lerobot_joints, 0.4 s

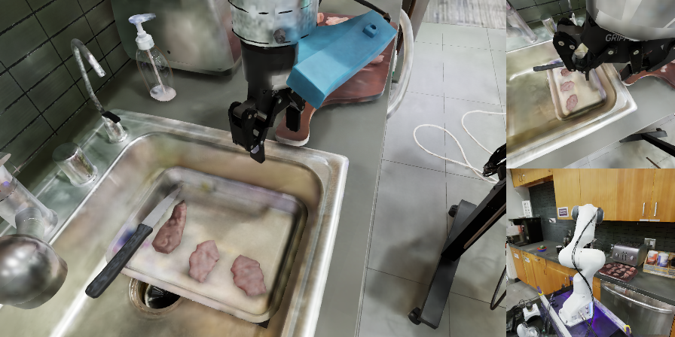R joints 40 33 12 -98 -8 131 63, 419 528 88, -1 2 -100, -14 -99 -2, 75. Camera 252 797 422, 39 -49 -78, -83 -56 -7
{"j1.pos": 40.4, "j2.pos": 33.0, "j3.pos": 12.2, "j4.pos": -98.1, "j5.pos": -8.2, "j6.pos": 130.6, "j7.pos": 63.4, "grip.pos": 86}

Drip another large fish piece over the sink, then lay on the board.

{"j1.pos": 46.7, "j2.pos": 43.5, "j3.pos": 10.1, "j4.pos": -84.0, "j5.pos": -9.2, "j6.pos": 126.9, "j7.pos": 73.8, "grip.pos": 85}
